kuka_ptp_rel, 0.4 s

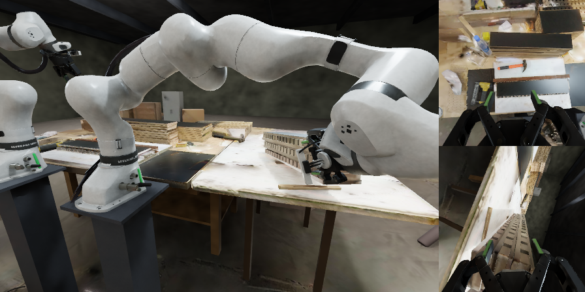R joints -84 61 -29 -64 71 63 117, 108 -901 163, 83 42 -36, 20 38 90, 91. L joints 4 -63 7 -160 1 125 11, 347 332 403, 48 -2 -88, -2 -100 1, 91. Camera -503 -818 355, 91 30 -27, 31 -95 0

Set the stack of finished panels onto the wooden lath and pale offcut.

R: PTP_REL {A1 -1.26, A2 2.55, A3 0.73, A4 1.95, A5 0.18, A6 -0.30, A7 -0.79}
R: GRIP(90.8)
